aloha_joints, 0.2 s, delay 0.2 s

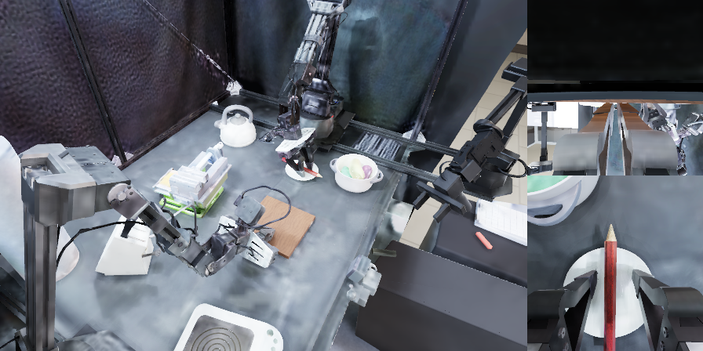R joints -1 -11 57 29 43 75, -72 -248 22, -34 6 -94, 13 99 2, 35. L joints -13 23 47 -4 -47 2, -100 6 24, -17 -90 -40, 98 -18 1, 0. Camera -342 448 637, 39 -65 -65, -86 -51 0
[-0.235, 0.397, 0.823, -0.073, -0.817, 0.031, 0.00, -0.025, -0.192, 1.000, 0.506, 0.757, 1.312, 0.57]

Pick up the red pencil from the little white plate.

[-0.242, 0.417, 0.835, -0.080, -0.807, 0.034, 0.00, -0.024, -0.192, 1.001, 0.507, 0.755, 1.312, 0.35]
